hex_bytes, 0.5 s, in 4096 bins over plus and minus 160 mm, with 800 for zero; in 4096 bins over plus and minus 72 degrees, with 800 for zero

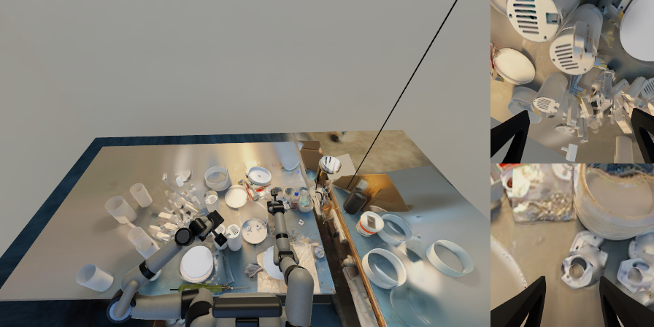R 164 1193 737, -5 79 61, 100 0 8, 46. L -187 917 447, -1 94 35, -72 23 -65, 89. Camera 1234, -2 72 69, 100 2 0

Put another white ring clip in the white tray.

7FF7FE81B80180B7FF92380080080080080080001E
